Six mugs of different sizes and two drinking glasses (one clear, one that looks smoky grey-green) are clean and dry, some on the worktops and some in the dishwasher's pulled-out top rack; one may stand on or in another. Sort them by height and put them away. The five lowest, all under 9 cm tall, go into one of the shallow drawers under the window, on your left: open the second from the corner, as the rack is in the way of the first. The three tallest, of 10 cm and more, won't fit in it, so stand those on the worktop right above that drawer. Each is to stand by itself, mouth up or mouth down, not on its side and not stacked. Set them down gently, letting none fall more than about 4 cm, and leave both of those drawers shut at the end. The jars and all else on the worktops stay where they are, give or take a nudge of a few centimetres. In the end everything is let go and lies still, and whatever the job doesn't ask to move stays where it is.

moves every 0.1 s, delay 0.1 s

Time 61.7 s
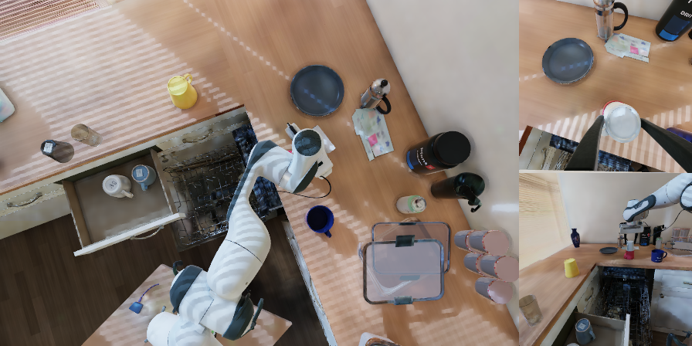C582 R544799305514599510559500419065e471720196

R500487500
R500475500
R490464494500496500490
R480464488500492500490
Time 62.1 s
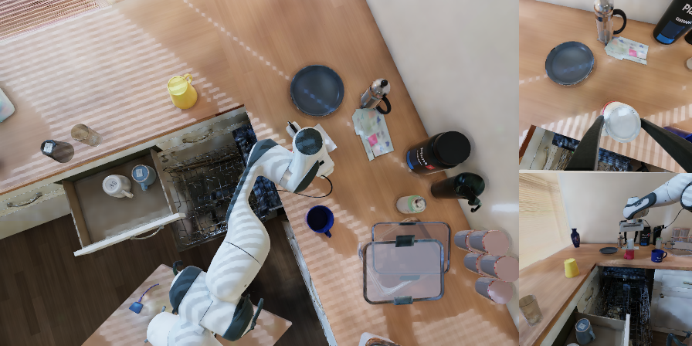C582 R544795305514599510559500419065e471719196

R477475486500492500490
R481482487500494500490
R492494494500497500490
R497498499
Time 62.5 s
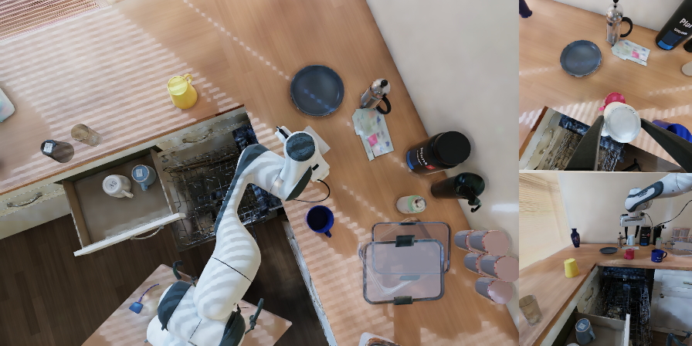C582 R536783300513599511567500426065e466713189

R501500501
hold
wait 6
R492503504500498500490e498500501
R471512513499493500490e493499502
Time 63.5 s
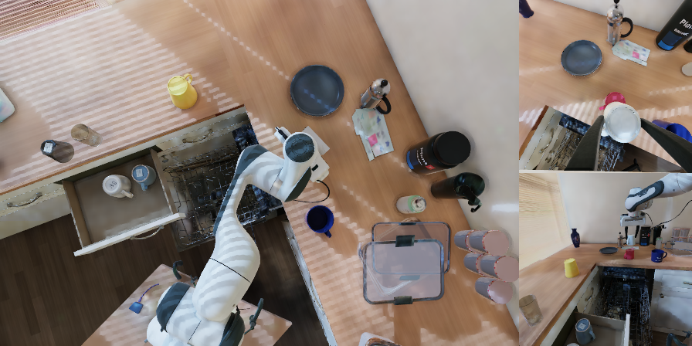C582 R536783300513598512568500427065e465712188

R440526525500487500490e485497503
R411538531500482500490e477495502
R389545527500477500490e472493499
R372549516500473499490e469492496
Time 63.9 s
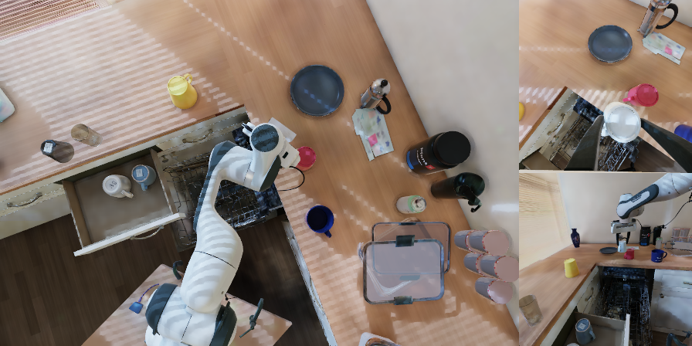C582 R506794311509599513583500444065e459711189

R359553502501471499490e467491492
R351556483501470500490e467491488
R354555464501469500490e470491486
R366551447501469500490e473492484
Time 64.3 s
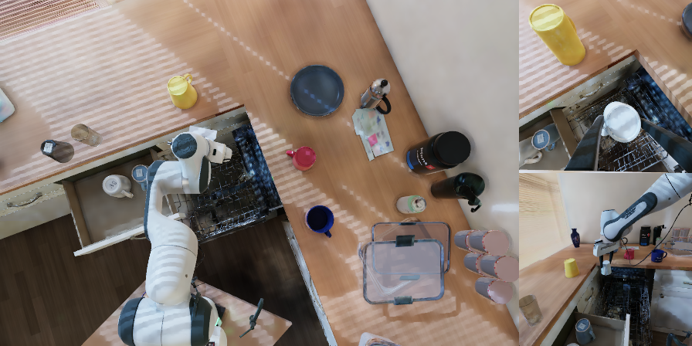C582 R445817309503599516599499487065e446708187

R381547433501470500490e476492482
R400541426501472501490e480493481
R421534427501476501490e485494482
R443527435501481501490e490495485
